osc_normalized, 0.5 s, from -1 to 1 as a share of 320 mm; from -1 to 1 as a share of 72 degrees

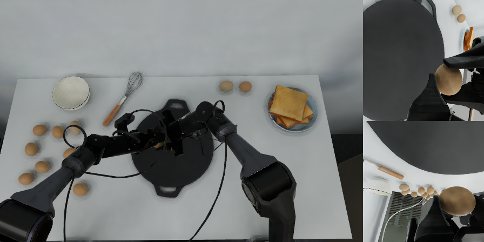R 342 35 114, -11 72 -69, -95 -27 -13, 50. L 341 38 122, 30 -71 -64, 6 -66 75, 59. Camera 67 -48 985, 36 1 -93, -2 -100 -1

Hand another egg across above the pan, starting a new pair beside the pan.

[0.153, -0.227, -0.030, -0.135, -0.236, 0.086, 0.10, 0.041, 0.271, 0.046, 0.074, 0.011, 0.076, -0.18]
